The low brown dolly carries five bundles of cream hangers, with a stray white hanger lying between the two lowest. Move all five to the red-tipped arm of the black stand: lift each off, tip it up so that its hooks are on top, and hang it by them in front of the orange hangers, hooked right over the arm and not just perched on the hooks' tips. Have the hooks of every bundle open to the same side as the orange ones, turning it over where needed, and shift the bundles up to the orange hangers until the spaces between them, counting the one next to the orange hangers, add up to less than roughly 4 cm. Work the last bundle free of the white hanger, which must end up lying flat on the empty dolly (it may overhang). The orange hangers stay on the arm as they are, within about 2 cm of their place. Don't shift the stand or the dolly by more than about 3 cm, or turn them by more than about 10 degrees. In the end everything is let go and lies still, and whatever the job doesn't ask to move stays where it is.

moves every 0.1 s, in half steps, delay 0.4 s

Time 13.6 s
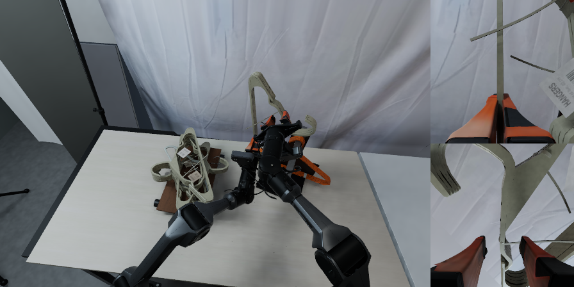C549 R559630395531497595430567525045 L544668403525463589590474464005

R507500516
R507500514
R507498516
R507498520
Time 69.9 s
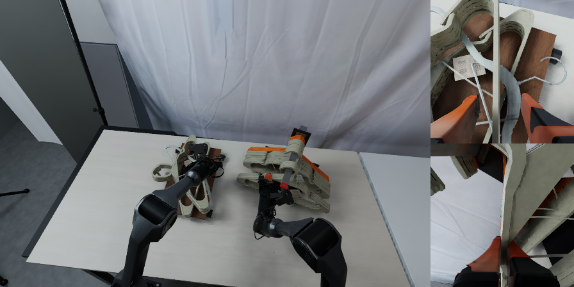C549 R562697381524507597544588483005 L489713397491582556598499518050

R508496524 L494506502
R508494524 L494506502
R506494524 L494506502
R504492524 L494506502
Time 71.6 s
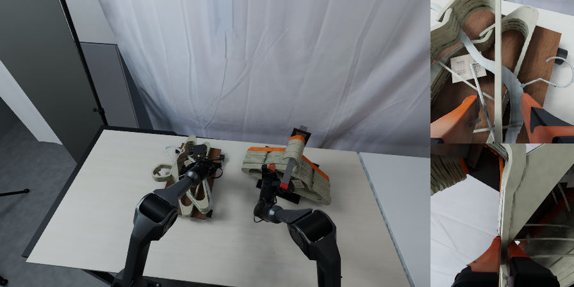C549 R566699392528508596542588480005 L488715398491582556598499518050

hold
R500498500502500500539 L500498500500500500460
R500498500502500500539 L500498500500500500460
R497500488500500500528 L500486500500500500465
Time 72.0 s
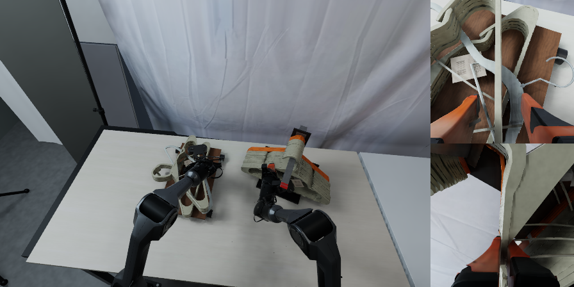C549 R566698392528507596542589481005 L488715398491582556598499518050

R494508474498502502509 L500476500500500500484
R487514447 L500454500
R481524423 L500434498
R484526433 L502434500
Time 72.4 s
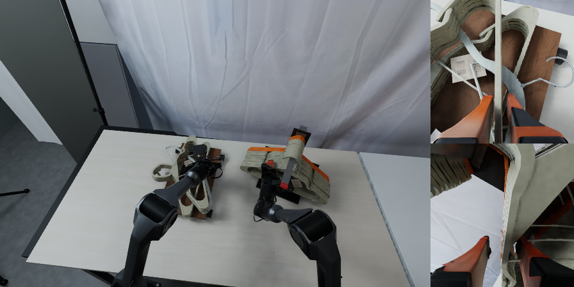C549 R566697393528505596543589483043 L488715398491582556598499518005

R488532437490496507500 L508414494506504494497
R488538437487488511500 L513396485507508490497
R488542435485486513500 L515390479507510486497
R478540431487480515500 L520388471505512482497
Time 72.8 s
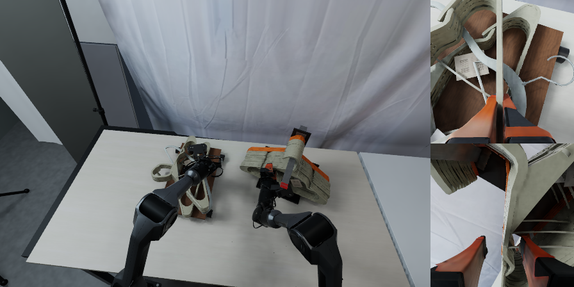C549 R562697384527504596544589484044 L487712397489584554598500520005

R467534430487474517500 L524392462505514478497
R463530430489472519500 L525396456504516474497
R459520430489470519500 L527402450504518472497
R460512432491470519500 L528410444504520472497
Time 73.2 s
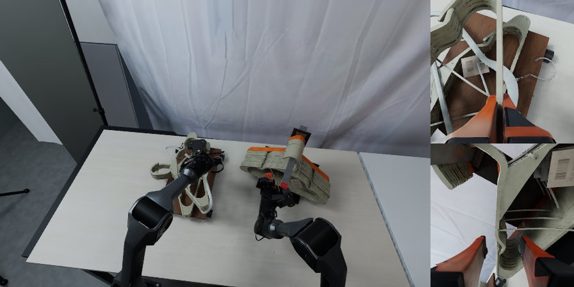C549 R561700375521509597540590483044 L489701393496584554598494516005

R462508436493472516500 L528418444504518472497
R460502436493472518500 L530418442504520472497
R460496436493470518500 L532416442506520470497
R464492440495472516500 L530420444506518470497
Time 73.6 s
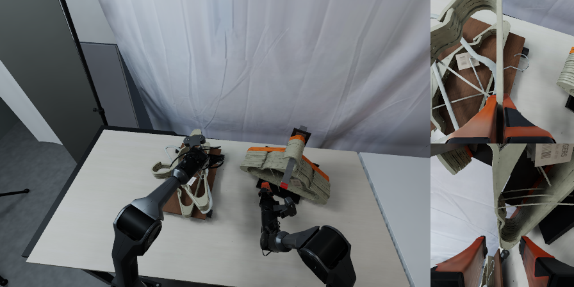C549 R555700365504513599533594487044 L493688385512584553598480509005

R464492440495472516500 L530420442506518468497
R462490440493470516500 L532418440508518467497
R466490444493472516500 L530422444508518469497
R466488442493472514500 L532420442510518467497
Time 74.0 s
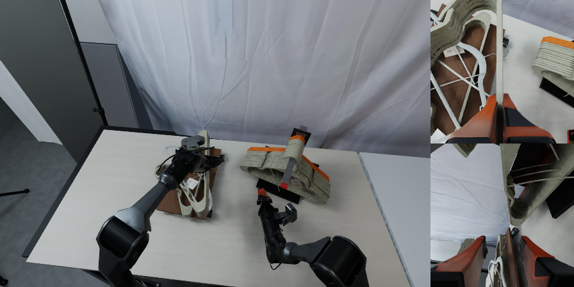C549 R548696356487511598524597492044 L497679375529581550594466501005

R464488440493470516500 L532418438510520465497
R468490444495472514500 L530422442510518467497
R468488442495472514500 L530418442510518465497
R466486438495472514500 L530418438510518465497
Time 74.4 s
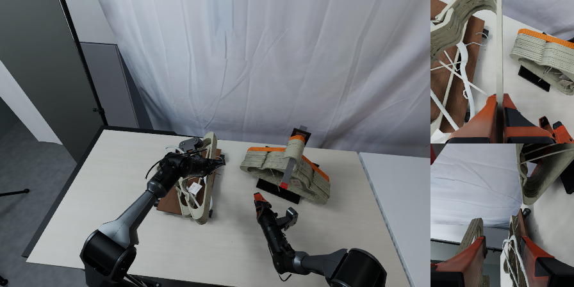C549 R542690348470508595515599497044 L501671366545576547587452494005

R468488444493474514500 L528422440510516467497
R470486442493472514500 L530420434508518465497
R468484440493470514500 L530420430508518463497
R470488442493472512500 L526424434508518465497
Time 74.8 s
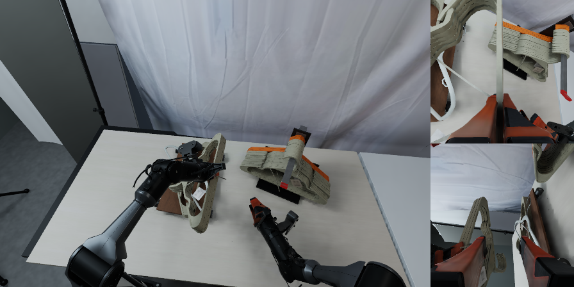C549 R536684340455502589505600500044 L505663356561567543577438487005

R468482434495468514500 L527416426510520461497
R463474426495464516500 L529408416509522457497
R461468418495460518500 L532402406509524453497
R461464416495458518500 L532398402509526451497
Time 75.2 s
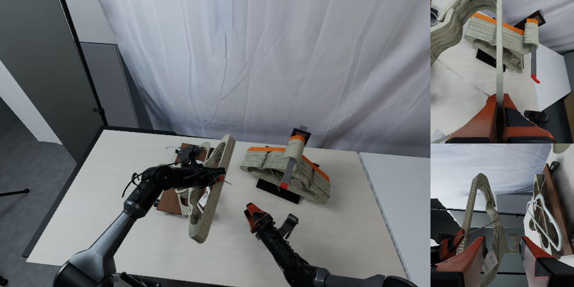C549 R530677332442495581495600502044 L509655346574555537565426481005

R463464416495458516500 L528398402509526449497
R465464416495458516500 L526400398509528449497
R465462416495458516500 L522400398509528449497
R467456418495458516500 L517400397509528449497
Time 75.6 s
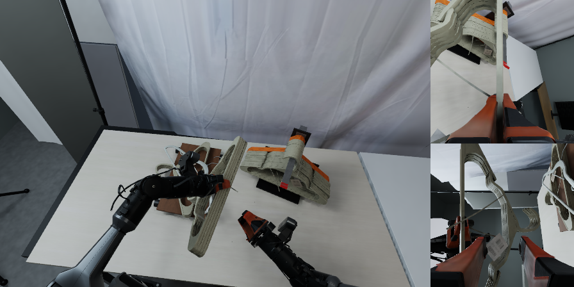C549 R524668320428485567482598502044 L513645334588538530545415474005

R476472445495472510500 L509422427508520463497
R486492473492486505500 L503444454507512478497
R494508492492496499500 L500462476505508488497
R496512500494498498500 L501470482505506492497
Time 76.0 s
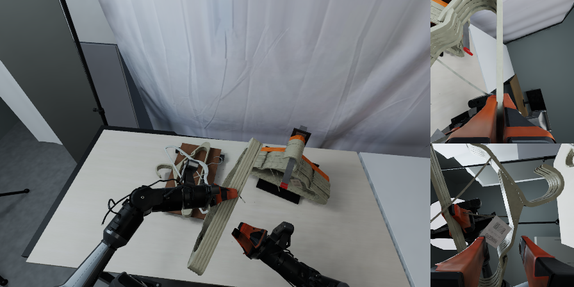C549 R518659306416476549471596497044 L517633320597515518520407469005

R498512504494500498500 L501470482505506492497
R498512504492500499500 L501470482505504492497
R498510502494500498500 L499472486505504492497
R498510504 L499476488506502494497
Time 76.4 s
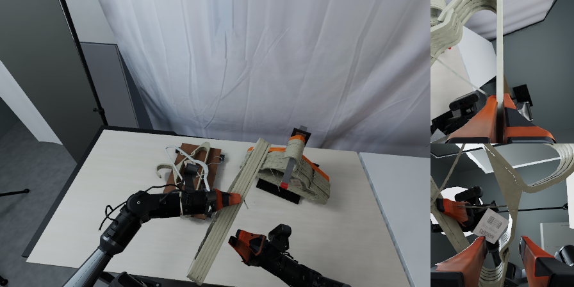C549 R516656302414473543469595496044 L517630316599509515513406468005

R498508502 L499484492504502496497
R498506502 L500490496
R500506502
R500506502
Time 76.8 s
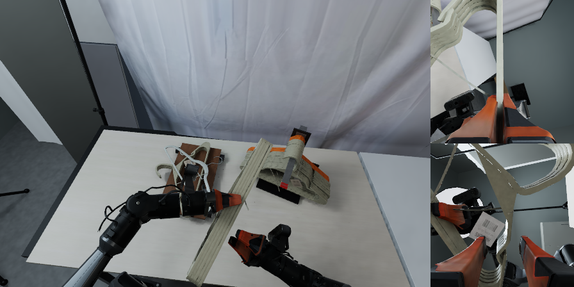C549 R516657302414474543468595494044 L517628314599506513510406466005

R500504500
hold
hold
hold
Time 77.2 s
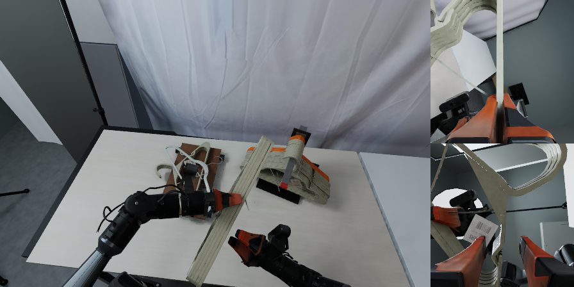C549 R516657303414475544469595493044 L517626314599504513509407465005

R480496507
R465490514
R457480517
R471482512
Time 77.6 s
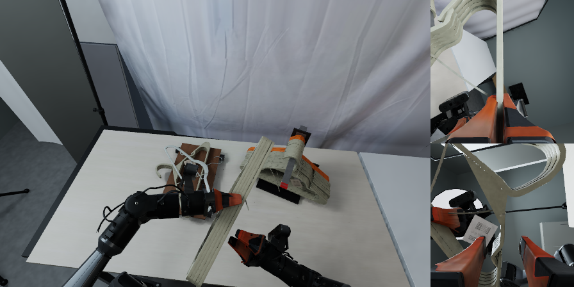C549 R516657303414475544469595493044 L517626314599504513509407465005

R477480510
R476482508
R476482508
R478486507
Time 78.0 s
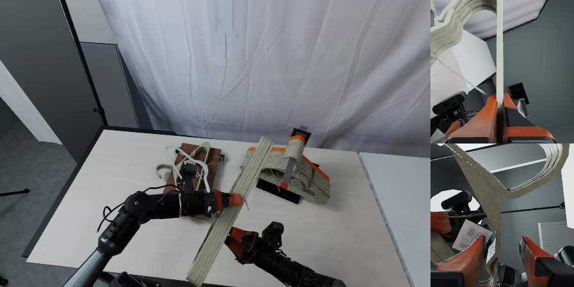C549 R511657305413476544470595492044 L517626314599504513509407465005

R482486507
R482486507
R482486507
R484486505
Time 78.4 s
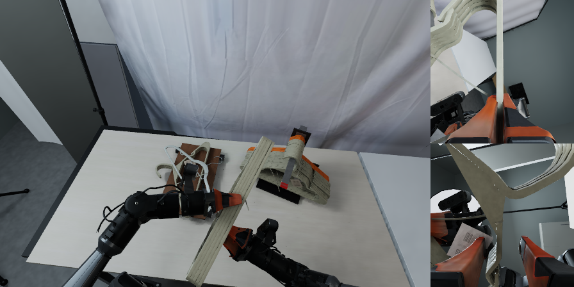C549 R507656306413476544470595492044 L517626314599504513509407465005

R490488503
R494490500
R498492500
R498490500
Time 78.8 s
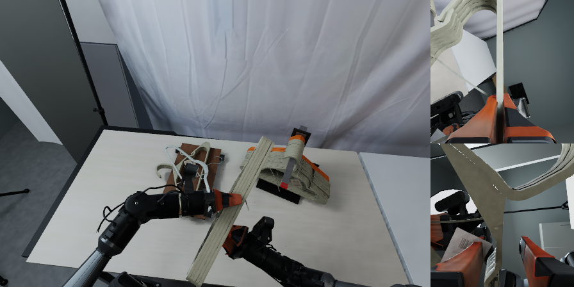C549 R504655307413476544470595492044 L517626314599504513509407465005

R498490500
R498490500
R498492500
R500496500
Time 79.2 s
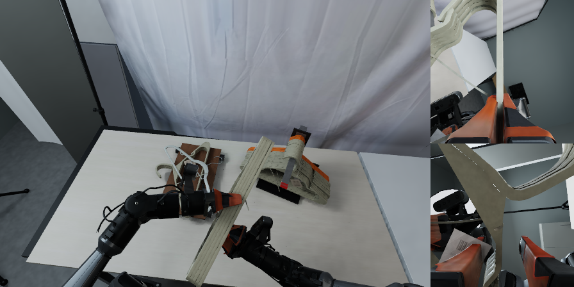C549 R504655307413476544470595492044 L517626314599504513509407465005

hold
hold
hold
R500498500500498502460
R500498500500498502460
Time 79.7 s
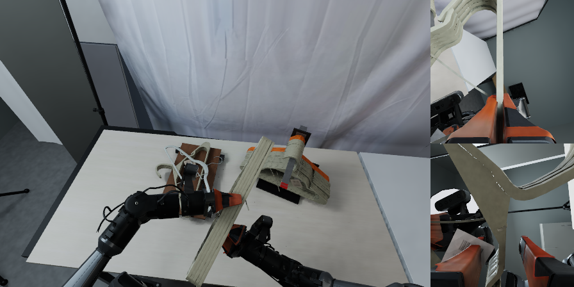C549 R504654307414476544469595493044 L517626314599504513509407465005

R500498500500498502472
R500498498500498502491
hold
hold
hold
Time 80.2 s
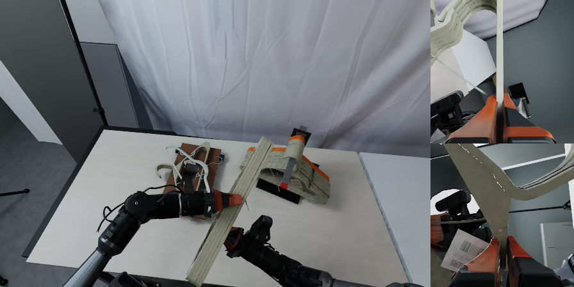C549 R504654308414475544468595492004 L517627314599505512509407465005

hold
hold
hold
hold
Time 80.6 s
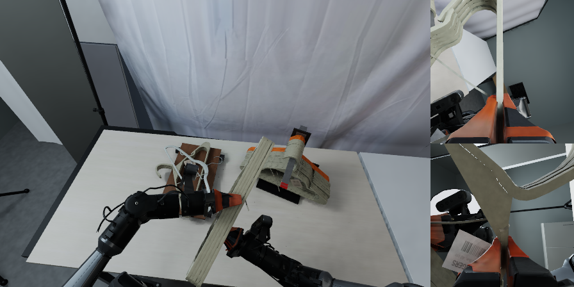C549 R504654308414475544468595492004 L517627314599505512509407465005

L500500502500500500540
L500500502500500500540
L496502502500500500535
R502490500 L494510504500498504516
R502486500 L469504516
R502488500 L446498528500496502500
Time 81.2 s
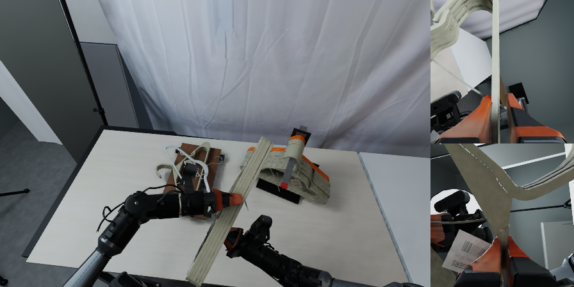C549 R503655308413476543469595490004 L517625313599503512507407465035

R502488500 L451500519
R510498505510506495497 L459512519503492508500
R517508509515510491497 L459524525505484514500
R525520514525516482497 L458546531506476524500
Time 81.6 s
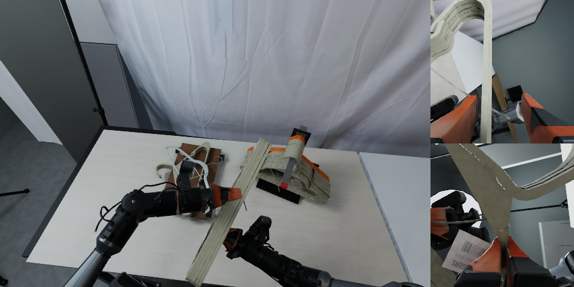C549 R503656308413477543470595490004 L513623317599502516508407465050

R531530520528520474497 L460568533504474534500
R533530522532522470497 L464586530502474538500
R533530522532522468497 L464596532501472540500
R533532522532522468497 L464600532501472540500
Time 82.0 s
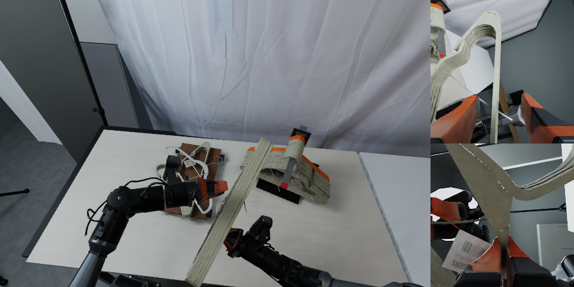C549 R505657308413478544475597498004 L506623321597504523513408464050

R535532522530522466497 L464602530501474540500
R537530520530522466497 L466604526503478540500
R537530520530522466497 L465604524503478540500
R537530518530520466497 L463606524503480542500
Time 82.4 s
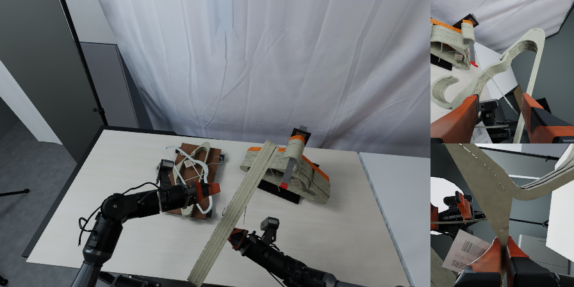C549 R509662310414484549493598520004 L501634324591521536534413465050

R537528518528520464497 L461606525505480542500
R537528518528520464497 L461606525505480540500
R539528520526520464497 L461606525506482538500
R529520514517514477497 L469576520506486528500
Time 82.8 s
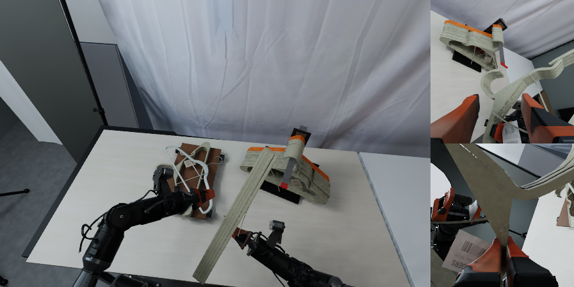C549 R514666312417491555515591538004 L496647327581537546554422468050

R529520514515514479497 L469574518506488528500
R533520516519514477497 L467580518508488530500
R529516512515512481497 L471570516506490526500
R531518514515514479497 L467574518508492528500
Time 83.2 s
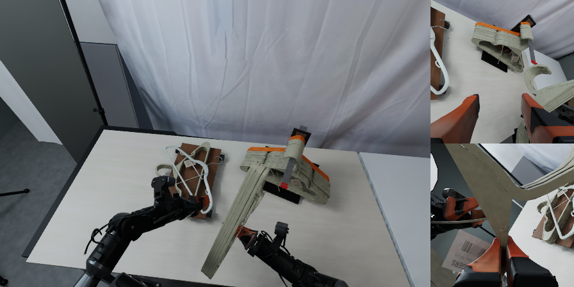C549 R519670314420498560537578551004 L492662330568550554570434472050

R535518514516514475497 L465580518508492530500
R529516512513512481497 L471568516508494526500
R531518512513514477497 L469572516508492526500
R535518514516516475497 L467580518508492528500
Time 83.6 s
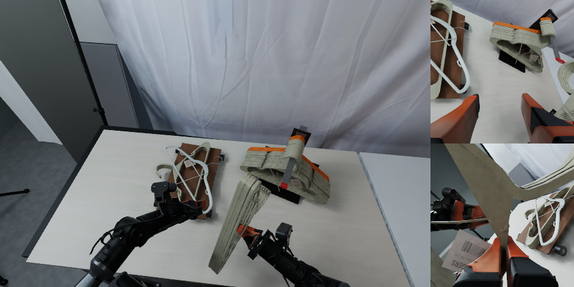C549 R522672316423501564549566557004 L488671332560555558578443474050

R531514512511512481497 L471568516506494524500
R533518512513512477497 L469570516508496526500
R537518512514514473497 L467578516508498528500
R545520517520516467497 L463586516506498530500
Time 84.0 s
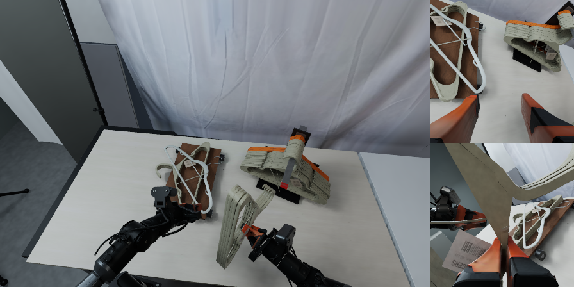C549 R527674318428504570562550561004 L484680334551559563585453476050

R551522521520518465497 L461584515506498530500
R553522521520518465497 L467568512506500524500
R553522519520520465497 L472556508503502520500
R555520519518520465497 L484538505503504514500
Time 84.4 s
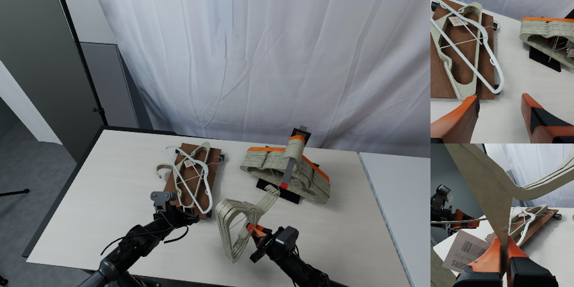C549 R531676319432507573571533563004 L480689336543562566590462478050

R557518520518522467497 L488526501501502510500
R557514520518520467497 L492520499501502508500
R557514520518520465497 L492520499501502508500
R559510518518522467497 L492520499501504508500
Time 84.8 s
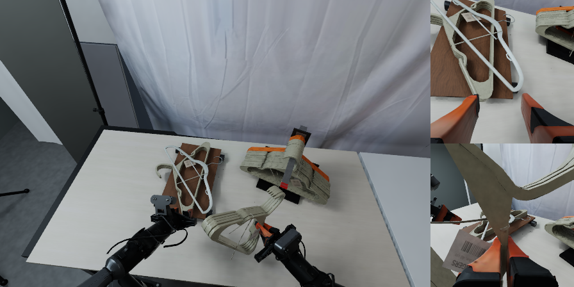C549 R539680322442512580581502559004 L475698338535564568593472478050

R559510516516522467497 L494520496499504508500
R561508518516522467497 L496514496498504506500
R563506516516522467497 L496508498
R561506514514522465497 L498506500
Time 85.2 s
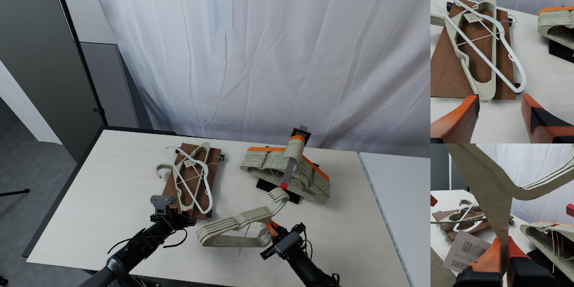C549 R547682324451513586582474550004 L475698338534564569594472479050

R561506514514524465497
R563508514512526465497
R563510514510526465497
R561514516506528466497
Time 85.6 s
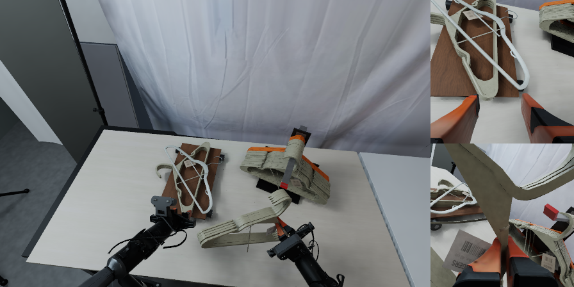C549 R555683327462513591578452540004 L474700338534565568594475477050

R557518516504528468497
R543514511501522482497
R535518512499522484497
R529518512497520486497
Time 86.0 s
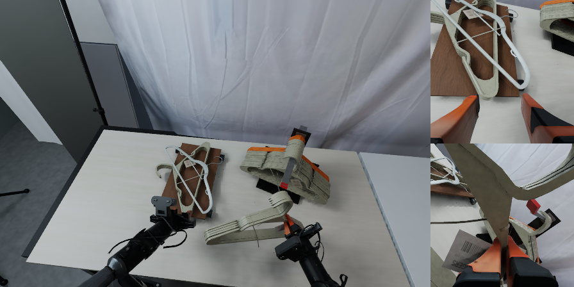C549 R565684329477512597566429524004 L474700338534566568594475477050

R527518512497520486497
R521512509497516492497
R517510509496516494497
R515508511496518494497
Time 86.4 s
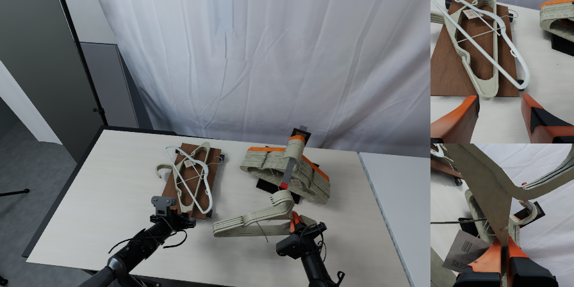C549 R571686331491513599556418516004 L474700338534566568594475477050

R513508513498520494497
R515508513498520494497
R513506509498516498497
R506504506498510502497
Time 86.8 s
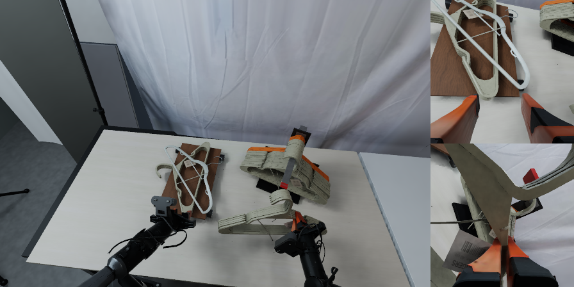C549 R574688333500515599548413513004 L474700338534566568594475477050

R502502502500506506497
R500502502501504508497
R500502500501502508497
R500502500501502508497
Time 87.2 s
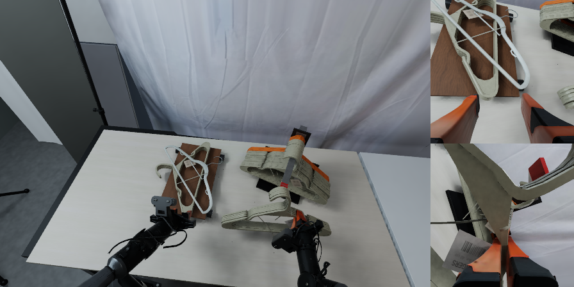C549 R576689334509516598543410511004 L474700338534566568594475477050

R500502500501502508497
R500500500500502506497
hold
hold
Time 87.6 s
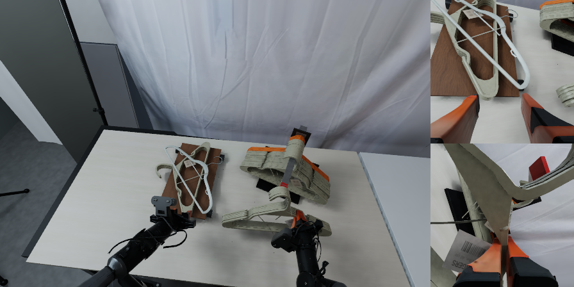C549 R576689335510516598543411511004 L474700338534566568594475477050

hold
hold
R505500516502504498497
R512498531506510498497
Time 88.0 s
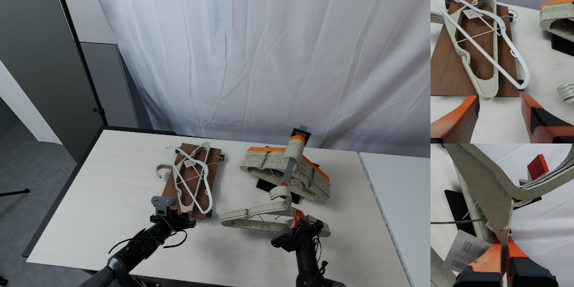C549 R576689335510516598546412510004 L474700338534566568594475477050

R521498551506516498497
R526494564504520500497
R528508568500520500497
R528524568498520500497
R529536570496512500497
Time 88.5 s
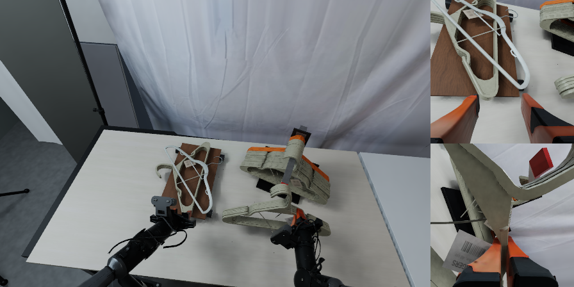C549 R578690339516516597545411507004 L474700338534566568594475477050

R529534572
R520520557
R515508551504496500497
R517500547
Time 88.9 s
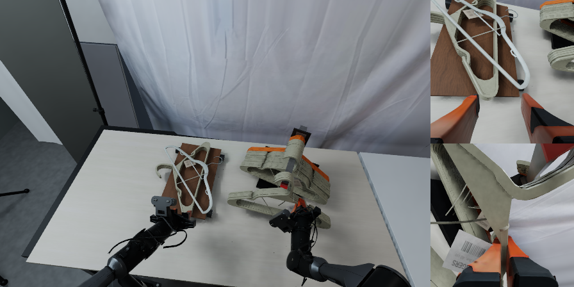C549 R583694350528517594546411502004 L474700338534566568594475477050

R517498543504496498497
R512498537
R508500528
R507500522502504498497
